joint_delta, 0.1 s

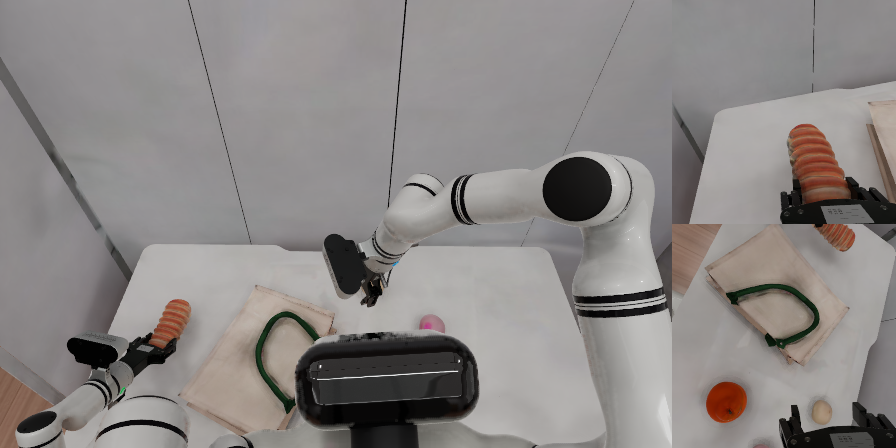R joints 125 73 -13 81 138 -36 -233, 384 24 280, 24 23 -94, 88 37 31, 62. L joints 13 -84 98 61 -137 -33 102, 345 474 97, 80 -13 -58, -19 -98 -4, 52. Camera -98 36 986, 67 4 -74, 3 -100 -3

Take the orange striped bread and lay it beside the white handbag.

R500500500500500500500501 L471441472401493481557488
